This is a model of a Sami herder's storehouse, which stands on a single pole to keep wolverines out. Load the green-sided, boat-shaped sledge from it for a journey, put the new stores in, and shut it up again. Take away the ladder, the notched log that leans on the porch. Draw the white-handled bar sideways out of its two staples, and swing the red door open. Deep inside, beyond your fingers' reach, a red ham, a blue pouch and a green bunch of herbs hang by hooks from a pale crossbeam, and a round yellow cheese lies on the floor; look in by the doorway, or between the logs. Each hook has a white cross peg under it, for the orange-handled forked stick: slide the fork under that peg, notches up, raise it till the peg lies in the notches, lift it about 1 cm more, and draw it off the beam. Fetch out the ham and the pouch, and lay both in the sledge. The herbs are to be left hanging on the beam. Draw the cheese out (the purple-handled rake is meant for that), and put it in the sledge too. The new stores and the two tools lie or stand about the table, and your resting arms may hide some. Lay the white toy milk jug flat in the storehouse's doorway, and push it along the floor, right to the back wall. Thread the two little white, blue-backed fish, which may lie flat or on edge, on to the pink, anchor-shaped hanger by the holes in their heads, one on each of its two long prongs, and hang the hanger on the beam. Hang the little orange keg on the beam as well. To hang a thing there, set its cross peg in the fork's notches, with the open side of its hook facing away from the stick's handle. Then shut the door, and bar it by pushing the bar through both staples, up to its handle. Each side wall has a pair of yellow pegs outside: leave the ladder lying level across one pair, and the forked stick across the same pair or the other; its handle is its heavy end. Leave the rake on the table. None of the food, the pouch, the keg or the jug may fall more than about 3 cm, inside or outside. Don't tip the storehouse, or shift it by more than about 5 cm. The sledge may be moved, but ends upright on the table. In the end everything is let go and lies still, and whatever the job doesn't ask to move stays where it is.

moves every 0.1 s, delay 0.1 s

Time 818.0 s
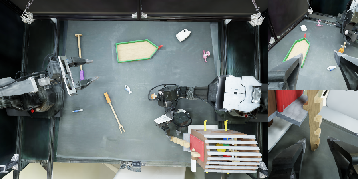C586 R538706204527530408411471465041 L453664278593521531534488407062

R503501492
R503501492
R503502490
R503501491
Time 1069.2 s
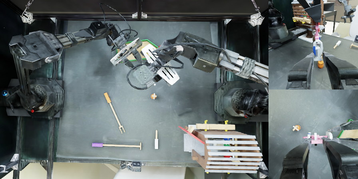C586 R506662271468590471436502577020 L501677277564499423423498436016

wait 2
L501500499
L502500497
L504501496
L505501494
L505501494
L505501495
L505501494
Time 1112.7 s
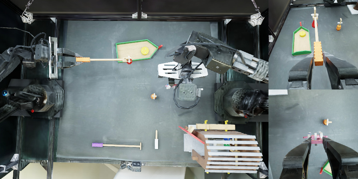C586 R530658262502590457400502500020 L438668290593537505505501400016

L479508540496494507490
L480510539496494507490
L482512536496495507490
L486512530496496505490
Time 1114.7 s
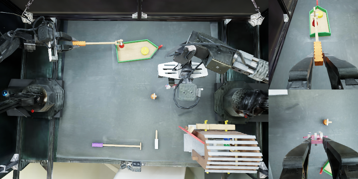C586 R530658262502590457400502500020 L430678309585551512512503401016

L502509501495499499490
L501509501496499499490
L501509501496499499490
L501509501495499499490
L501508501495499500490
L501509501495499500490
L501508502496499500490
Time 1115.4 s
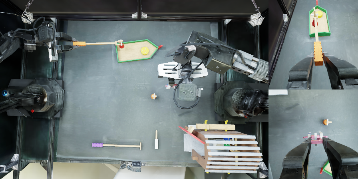C586 R530658262502590457400502500020 L430679308585551512512503401016

L501507503496498499490
L501508502496499499490
L501508502496499499490
L501507502496498499490
L501508503496498499490
L501508502496498499490
L501508502496499500490
L501509501496499500490
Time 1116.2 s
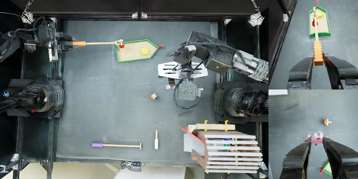C586 R530658262502590457400502500020 L430678308585551512513503401016

L501508502496499500490
L501508502496499499490
L501508501496499499490
L501508502496499499490
L501508502496499500490
L501508502496499500490
L500509502495498502490
L501511503495498504490
L503512504495499507490
L504513505495499510490
L508510506496499509490
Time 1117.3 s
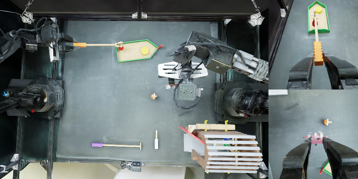C586 R530658262502590457400502500020 L430681308581557511513501401016

L511506506497499506490
L514503506498499504490
L514502506497499504490
L514500506497499505490
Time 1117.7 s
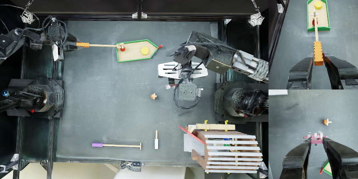C586 R530658262502590457400502500020 L433681308577564510513500401016

L514498507498499506490
L514498506498499507490
L513498507498499507490
L513498506498500507490
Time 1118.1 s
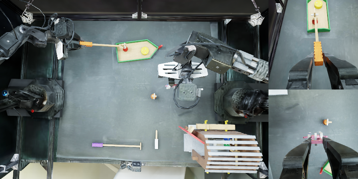C586 R530658262502590457400502500020 L437679308572569509513500401016

L514498507498500507490
L515500507497499507490
L515501507497499507490
L516503507498499507490
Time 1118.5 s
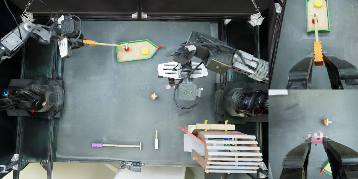C586 R530658262502590457400502500020 L441676309566575508513500401016

L517503507498500507490
L517503507498500507490
L517504507498500508490
L517505507498499508490
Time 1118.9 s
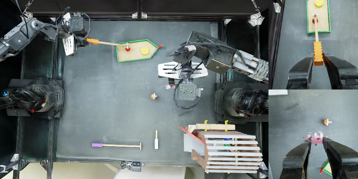C586 R530658262502590457400502500020 L445674310560580508513500401016

L518505506498500507490
L518506506498500507490
L517507506498500508490
L518507506498500507490
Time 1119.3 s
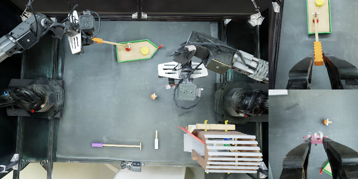C586 R530658262502590457400502500020 L450674311552585507513500401016

L518508506498500507490
L517509506498499506490
L516510505498499506490
L512509504498500504490
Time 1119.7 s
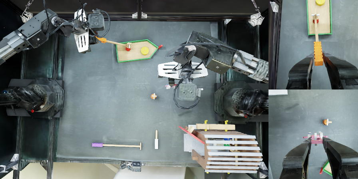C586 R530658262502590457400502500020 L454674311546588507514500401016

L509508503
L504506503
L501505504
L496502503
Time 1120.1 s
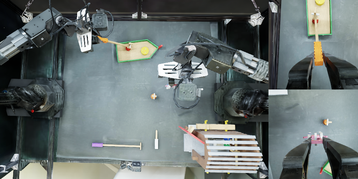C586 R530658262502590457400502500020 L455674311544590506513500401016

L491498503499499499490
L482491501500499494490
L474487500500498490490
L470485500500498488490
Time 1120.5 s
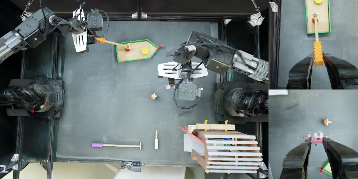C586 R530658262502590457400502500020 L453671311546589506511500401016

L469484500499498487490
L481492501499498491490
L492500501498498495490
L501506501497499498490
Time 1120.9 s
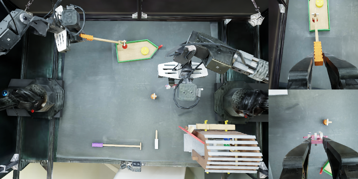C586 R530658262502590457400502500020 L442664310558581508513501401016

L502507503
L502507504
L502507504
L502507504
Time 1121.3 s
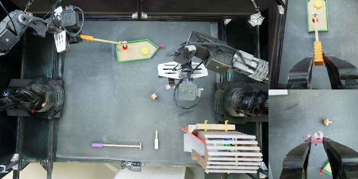C586 R530658262502590457400502500020 L442664309559581507512500401016

L502507504
L502508504
L502507504
L502507504
L502507504
L502507504
L502507504
L502507504
L502507504
L502507504
L502507504
L502507504
L502507504
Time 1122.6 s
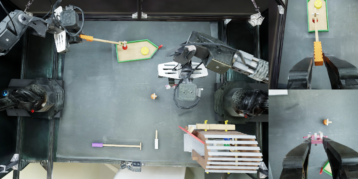C586 R530658262502590457400502500020 L442664309559581507512500401016

L501507504
L501506503
L501506502
L501505502
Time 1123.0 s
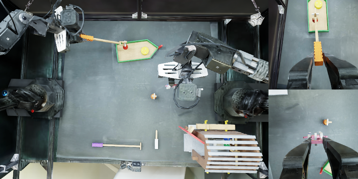C586 R530658262502590457400502500020 L442664310559580507513500401016

L501505502
L501505502
L501505502
L501505502
L501505502
L501505502
L501505502
L501505502
L501505502
L501505502
L501505502
L501505502
L501504502
L501505502
L501505502
L501506502
L501505502
L501505502
L501505501
L501504502
L500505502
L501505502
L501505502
L501504502
L501505502
L501505502
L501504502
L501505502
L501504502
L501504502
L501505502
L501505502
L500505502
L501505502
L501505502
L501505502
L501505502
L501505502
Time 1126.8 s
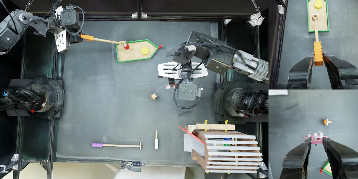C586 R530658262502590457400502500020 L442665310559580507513499401016

L501503502
L500503502
L500503502
L500503502
L501503501
L501503501
hold
L500502501
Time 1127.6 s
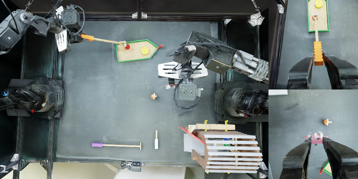C586 R530658262502590457400502500020 L442665310559581507513499401016

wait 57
L499501499
L497503500
L494507500501499497490
L492508500501500496490
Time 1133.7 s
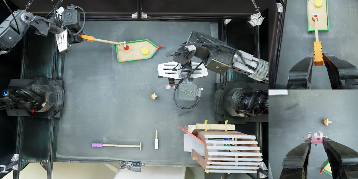C586 R530658262502590457400502500020 L442667310559581506513498401016

L491509499501499495490
L491508499502499494490
L491508498502500494490
L490508499502499494490
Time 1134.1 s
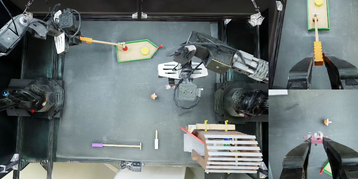C586 R530658262502590457400502500020 L439671310563577507513498401016

L491509499501499494490
L491510499501499494490
L493510498501500494490
L493510499501499494490
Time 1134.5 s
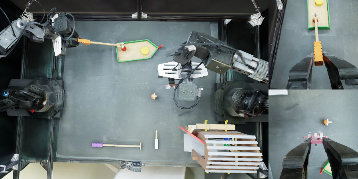C586 R530658262502590457400502500020 L436675310567574508513498401016

L495510498501500494490
L495510499501500495490
L496509498500500496490
L498506499
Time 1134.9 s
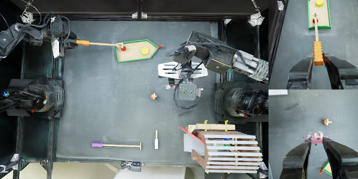C586 R530658262502590457400502500020 L433679310572568509513499401016

L498507499
L499508498499500498490
L498509498500500497490
L497509498
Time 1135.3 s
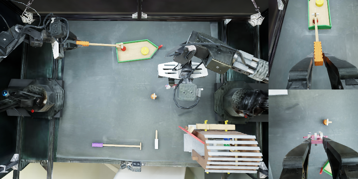C586 R530658262502590457400502500020 L433681309574567509514499401016

L498506498
L499504498
L500502498
L500502499
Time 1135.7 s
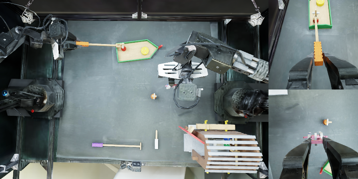C586 R530658262502590457400502500020 L432682309575566510514499401016

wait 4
L502500499
L504499499
L508498499499500501490
L512496499500501502490
L515493500500501503490
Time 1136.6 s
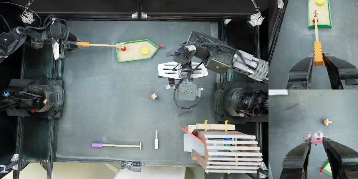C586 R530658262502590457400502500020 L433683309574566510515498401016

L516492502501501504490
L516492503501501504490
L516492503501502504490
L515492504502501504490
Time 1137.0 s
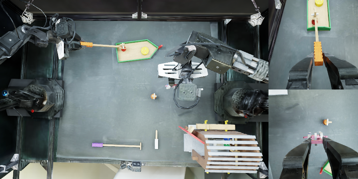C586 R530658262502590457400502500020 L437682309572569509515497401016

L515492504502501505490
L515492504502501505490
L516491504501501505490
L516492503501501505490
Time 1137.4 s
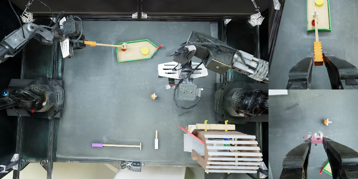C586 R530658262502590457400502500020 L441680309567573508515497401016

L516491504502501505490
L516491504502502505490
L516491504502501505490
L516492504502501506490
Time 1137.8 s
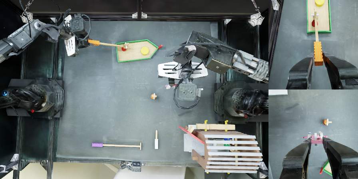C586 R530658262502590457400502500020 L445679310562578507515497401016

L516491503502501506490
L517491503502502506490
L516491504502502506490
L516491504502501505490
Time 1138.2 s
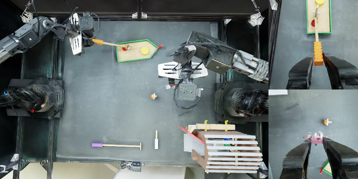C586 R530658262502590457400502500020 L450678311555583506515497401016

L517492504502501505490
L517493503501501506490
L517493503501501506490
L512493503502501503490
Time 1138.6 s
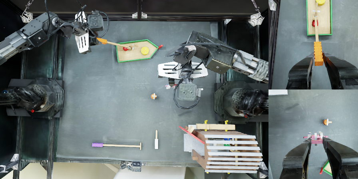C586 R530658262502590457400502500020 L453678311549587505515497401016

L512492503503501503490
L512492504502501503490
L513491502502501503490
L512491503502501503490
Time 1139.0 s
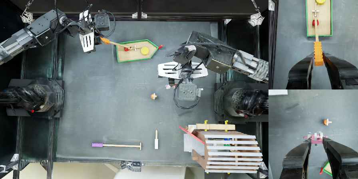C586 R530658262502590457400502500020 L457678312543590504515497401016

L513491503502501503490
L513492502502501503490
L510494501502501502490
L507494500
